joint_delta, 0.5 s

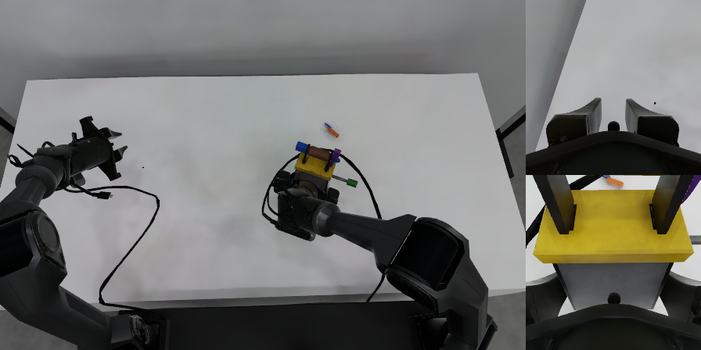R joints 46 122 -71 -47 47 -71, 333 -57 112, 52 -23 -82, -39 -92 1, 90. L joints 21 106 -59 -62 26 -34, 428 390 170, 61 -17 -77, -77 -37 -53, 26. Camera 20 38 954, 38 2 -93, -1 -100 -2

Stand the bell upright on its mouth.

R565529555238417640460 L500500500500500500499
